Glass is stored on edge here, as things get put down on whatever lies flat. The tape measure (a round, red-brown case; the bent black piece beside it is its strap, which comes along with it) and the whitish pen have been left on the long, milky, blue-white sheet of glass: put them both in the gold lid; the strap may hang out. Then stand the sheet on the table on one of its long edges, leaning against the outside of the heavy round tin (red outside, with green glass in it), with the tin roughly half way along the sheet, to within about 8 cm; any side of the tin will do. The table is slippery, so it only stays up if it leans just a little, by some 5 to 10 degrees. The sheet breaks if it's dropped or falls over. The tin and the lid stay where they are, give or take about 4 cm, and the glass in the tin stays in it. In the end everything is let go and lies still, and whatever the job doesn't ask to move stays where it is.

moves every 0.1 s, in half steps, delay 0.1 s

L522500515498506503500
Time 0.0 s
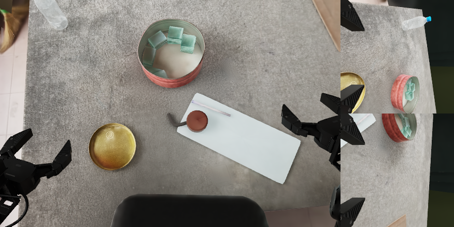C575 R584674309476560576595501530108e582658184 L416673282520556580597502474108e423633149

L540500530495514503500
L577494551492526507500e397518559
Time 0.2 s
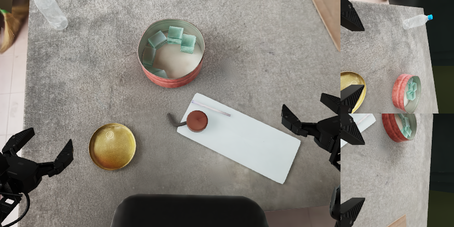C575 R584674309476560576595501530108e582658184 L420674284523559578595502470108e418634152

L598496563493530509500e374530597
L614496560491536511500
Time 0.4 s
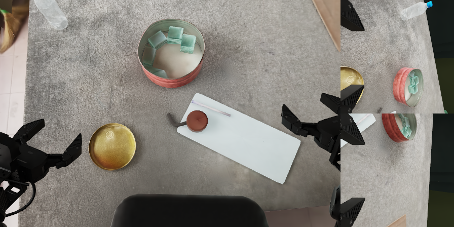C575 R584674309476560576595501530108e582658184 L429674291528563573592504461108e406637161

L615500555490536510500
L615502551491536511500
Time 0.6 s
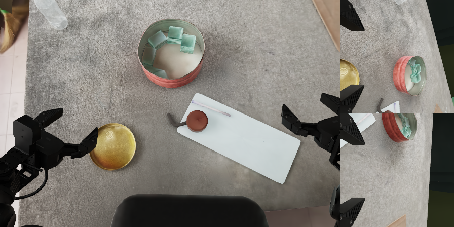C575 R584674309476560576595501530108e582658184 L440675296535567565586505449108e396641176

L619508543491534511500
L619516533490534510500
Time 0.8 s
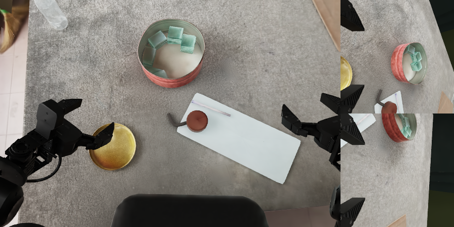C575 R584674309476560576595501530108e582658184 L452677300539571558579506439108e391646194

L621516527491534508500e487510671
L622522517490534510500e506502660
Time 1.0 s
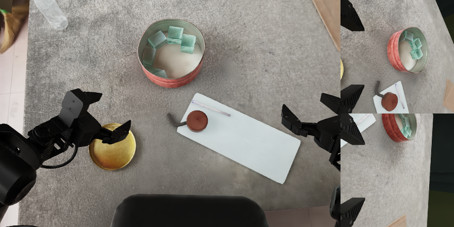C575 R584674309476560576595501530108e582658184 L465679302544575550571505430108e390648211

L615528512490534513500
L618530502490532510500
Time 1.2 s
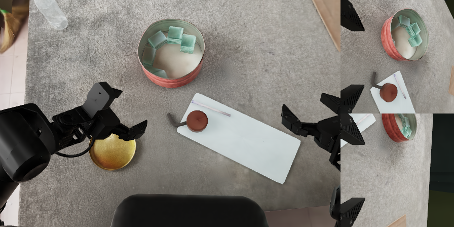C575 R584674309476560576595501530108e582658184 L477682303546579541562505422108e392649226

L619532495491530508500
L618536486491530508500e560498604
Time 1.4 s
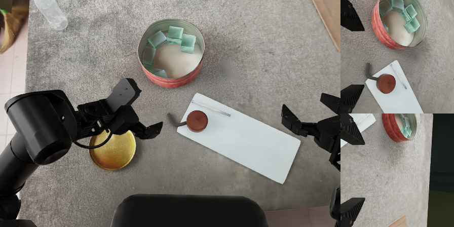C575 R584674309476560576595501530108e582658184 L489686302548581534553504415108e399650238

L616540480490530510500e563488598
L600540480493526509500
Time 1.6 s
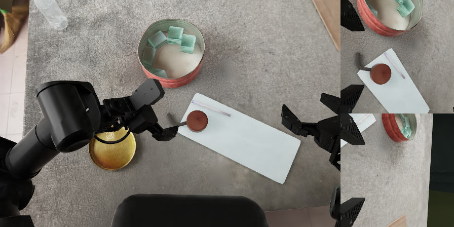C575 R584674309476560576595501530108e582658184 L501690300548584526544502410108e405650247

L589536478492524507500
L559526483493516505500
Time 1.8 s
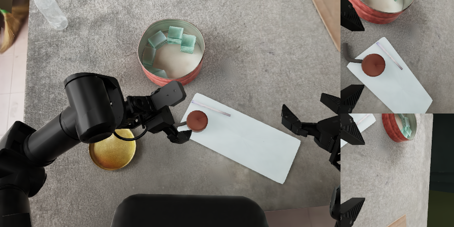C575 R584674309476560576595501530108e582658184 L510694298548585519536500407108e411649254

L535514492496508505500
L514508498e507484521
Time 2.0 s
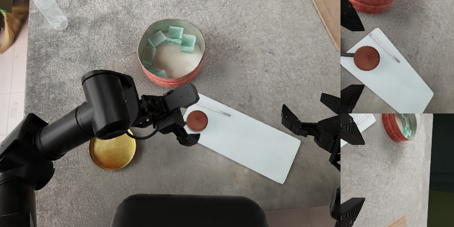C575 R584674309476560576595501530108e582658184 L514695297547587516533500406108e414648257

L504502501e496484515
L495502506
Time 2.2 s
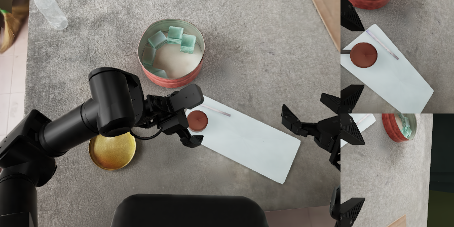C575 R584674309476560576595501530108e582658184 L515695297548587516532499405108e415647258

hold
hold
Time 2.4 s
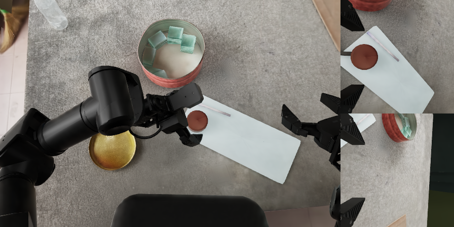C575 R584674309476560576595501530108e582658184 L515696297547587516532500405108e414647259

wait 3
L505518504
L511536506
L508550503500500500486
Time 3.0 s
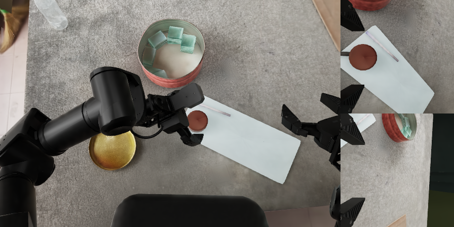C575 R584674309476560576595501530108e582658184 L516699298548586516532500405108e414647259

L504552501499500502486e489488504
L500540500499500502482e491486508
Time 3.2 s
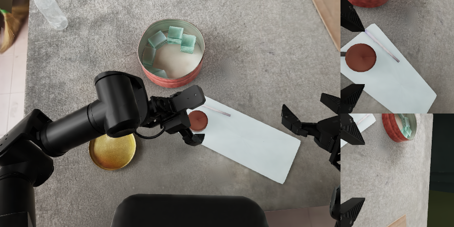C575 R584674309476560576595501530108e582658184 L517704297548586516532499405100e414646259

L496526505502500501488
L498512503502500501494
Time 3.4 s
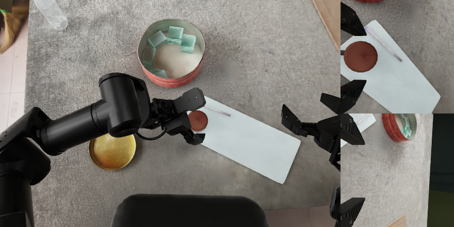C575 R584674309476560576595501530108e582658184 L517706298548586516532500405090e413646259

L498504499
hold
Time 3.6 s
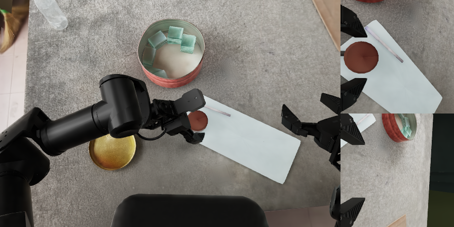C575 R584674309476560576595501530108e582658184 L517707298547587516532500405088e413646259

hold
hold
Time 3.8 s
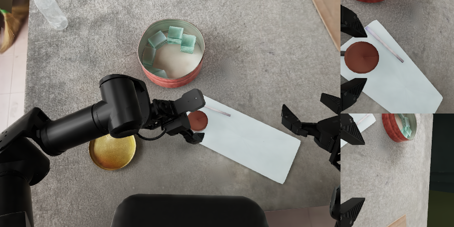C575 R584674309476560576595501530108e582658184 L517707298547587516532500405088e413646259

L500498500500500500465
L500500500500500500465
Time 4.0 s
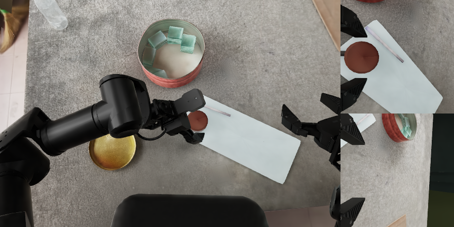C575 R584674309476560576595501530108e582658184 L517707298547587516532500405082e413646259

L502498501500500500472
L502498501500500500484
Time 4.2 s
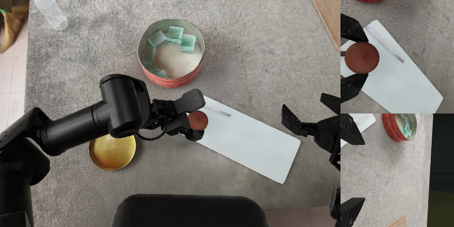C575 R584674309476560576595501530108e582658184 L517707298547587516532500405070e413646259

L502498501500500500484
L499498502500500500484
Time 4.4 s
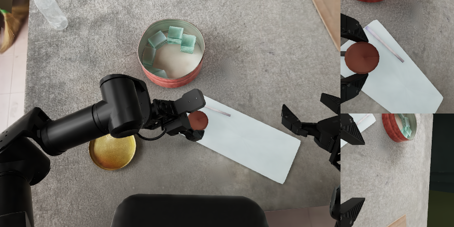C575 R584674309476560576595501530108e582658184 L517707298547587516532500405070e413646259

L499478502
L497460500
L472436496
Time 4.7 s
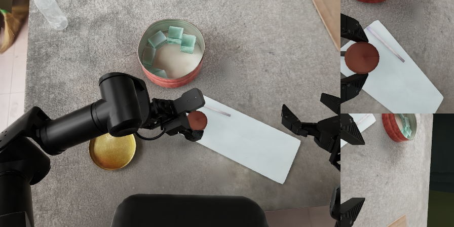C575 R584674309476560576595501530108e582658184 L516704297546587515532499405070e413645260

L444426486
L411444483e409448479
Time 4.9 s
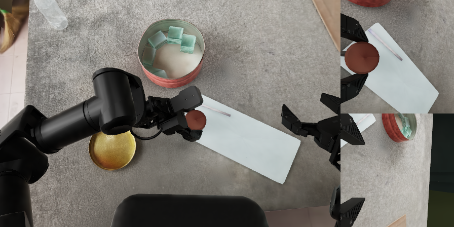C575 R584674309476560576595501530108e582658184 L510696296547587515532499405070e408642259

L398462478e387432462
L382484478
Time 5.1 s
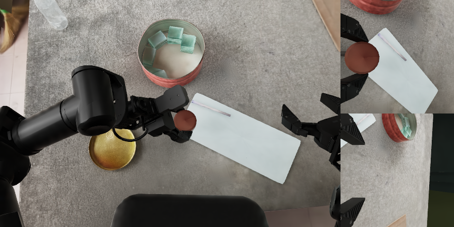C575 R584674309476560576595501530108e582658184 L500692294547587516533499405070e398636255

L387494472
L386506473
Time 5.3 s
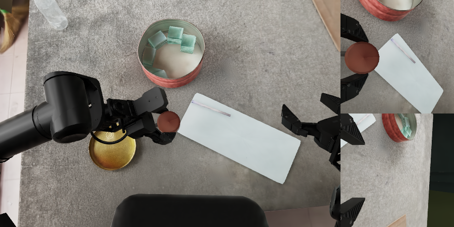C575 R584674309476560576595501530108e582658184 L488691292547587516532500405070e386629248

L384516472
L383524474
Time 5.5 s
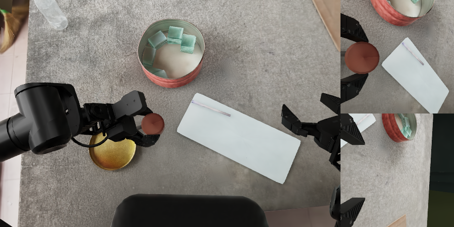C575 R584674309476560576595501530108e582658184 L476692290548586517532501405070e378620238

L383530474
L395530475
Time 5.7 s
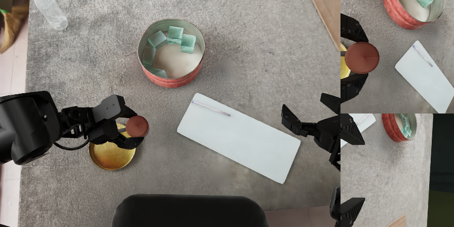C575 R584674309476560576595501530108e582658184 L465694288548586517532501405070e372612229

L404532480
L434524486
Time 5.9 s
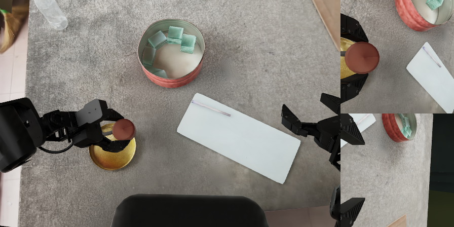C575 R584674309476560576595501530108e582658184 L456697286548586517532501405070e370606223

L456518488
L482508494
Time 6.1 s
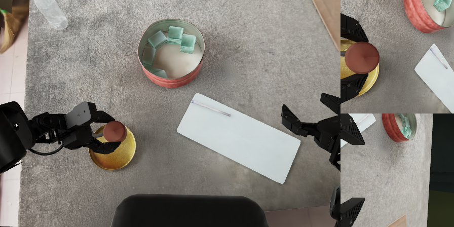C575 R584674309476560576595501530108e582658184 L451698285547587516532500405070e369603221

L491506495
L498502496
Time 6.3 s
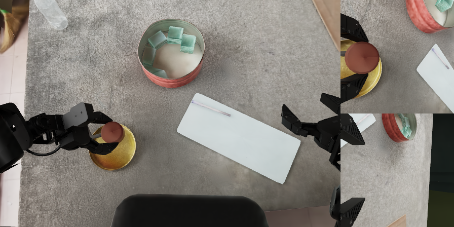C575 R584674309476560576595501530108e582658184 L450698285547587516532500405070e369602220

L498502496
L498502496
L498502496
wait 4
L500514500
L500528500
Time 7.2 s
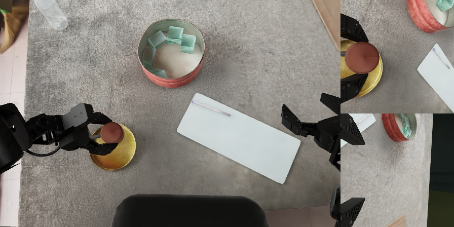C575 R584674309476560576595501530108e582658184 L450699285547587516532500405070e369603221

L500536500
L500536500
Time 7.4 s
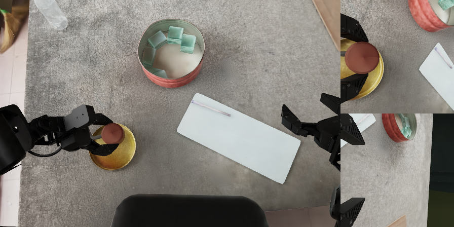C575 R584674309476560576595501530108e582658184 L450703285547587516532500405070e369604221

L499528502
L499520502
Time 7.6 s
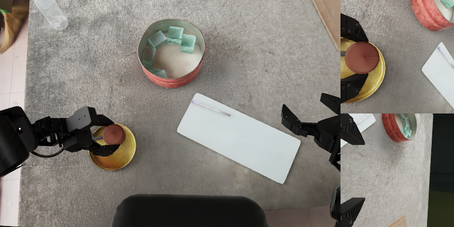C575 R584674309476560576595501530108e582658184 L450706284547587516532500405070e369606222

L500512503501500498517
L502508501500500500517
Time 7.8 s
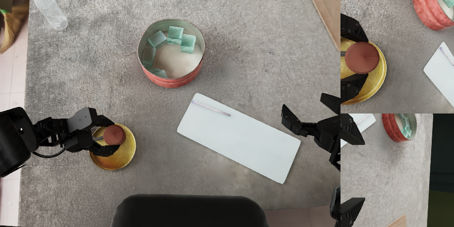C575 R584674309476560576595501530108e582658184 L450707285547587516532500405071e370606222

L499506502500498500514
L499502502500498500506
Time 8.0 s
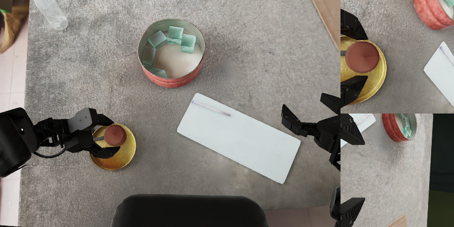C575 R584674309476560576595501530108e582658184 L450707285547587516532500405084e370607222

hold
L497504500
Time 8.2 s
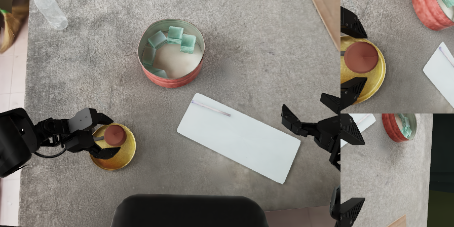C575 R584674309476560576595501530108e582658184 L450707285547587516532500405085e370607222

L497502500
hold
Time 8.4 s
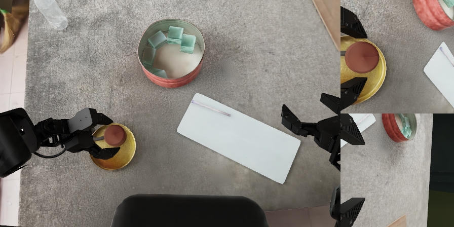C575 R584674309476560576595501530108e582658184 L450708285547587516532500405085e370607222

hold
L502480501
L505458504500502500500
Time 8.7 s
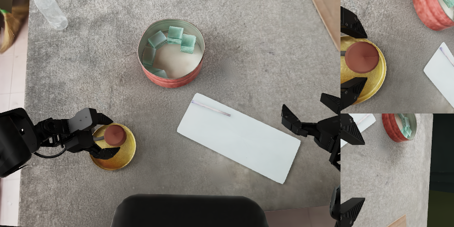C575 R584674309476560576595501530108e582658184 L450707284547587516533499406085e369606222

L543436519502514501492
L577428528503522502492
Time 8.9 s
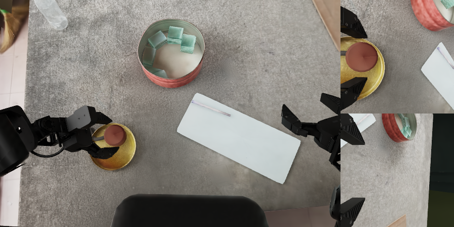C575 R584674309476560576595501530108e582658184 L452702285546588513530498405084e370607224

L614436540504530501483
L620456545503534502486
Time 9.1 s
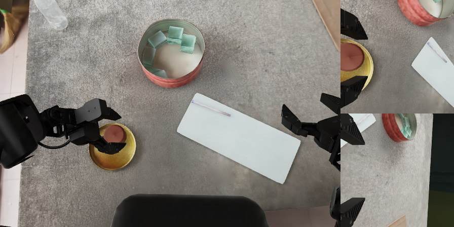C575 R584674309476560576595501530108e582658184 L462696288546588508519499402076e373614232

L629472549503534500481
L623488551503532502487e594576613
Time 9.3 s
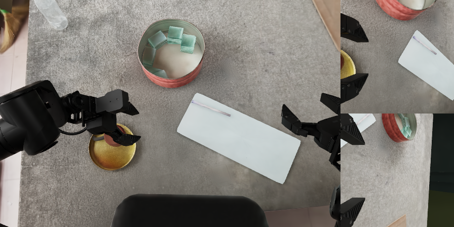C575 R584674309476560576595501530108e582658184 L476693293547588503507500400065e381623243

L619504549502532504483e605558609
L622512549500532503488
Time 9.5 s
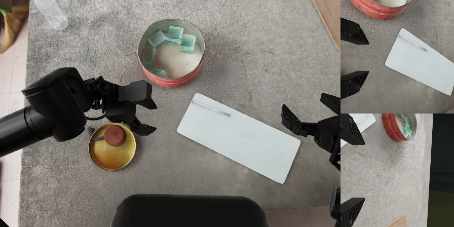C575 R584674309476560576595501530108e582658184 L489693298546589498494501400056e391629254

L617520552499532504485
L613524554501532506490
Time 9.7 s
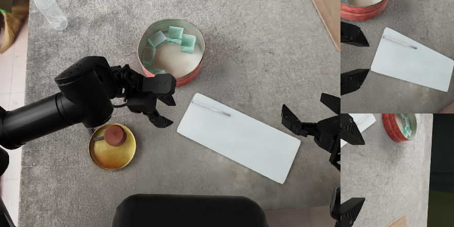C575 R584674309476560576595501530108e582658184 L501695303544589492482500402048e403631264

L597528551501528506488
L584528546501524506492
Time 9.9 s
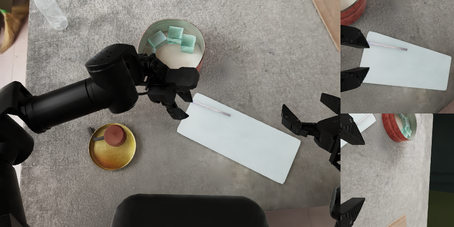C575 R584674309476560576595501530108e582658184 L513697308542590488471500404041e415631272

L554522535500514503493
L534512522500508503500e548504513
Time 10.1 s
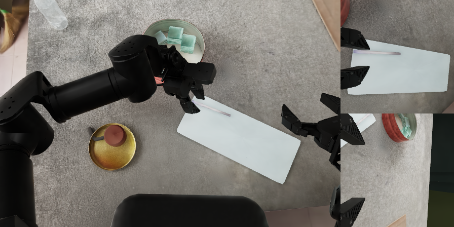C575 R584674309476560576595501530108e582658184 L520699311540590485465500406036e423631275

L511508512
L509500502
